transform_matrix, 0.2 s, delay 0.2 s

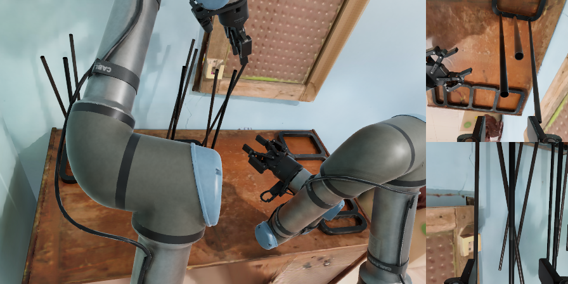R 522 -199 264, 82 57 0, -57 82 0, 66. L 616 -115 513, 7 -42 -91, 99 17 0, 46. Camera -110 198 920, 67 -28 -69, -20 -96 20
right matrix: -0.002 -0.575 0.818 0.522 0.001 0.818 0.575 -0.199 -1.000 0.001 -0.001 0.264; gripper: 0.066
left matrix: -0.150 0.986 0.070 0.616 0.893 0.166 -0.419 -0.115 -0.425 -0.001 -0.905 0.513; gripper: 0.046

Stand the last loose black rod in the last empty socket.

right matrix: -0.002 -0.574 0.819 0.523 0.000 0.819 0.574 -0.199 -1.000 0.002 -0.002 0.264
left matrix: -0.151 0.986 0.068 0.616 0.893 0.166 -0.419 -0.115 -0.424 -0.003 -0.906 0.517
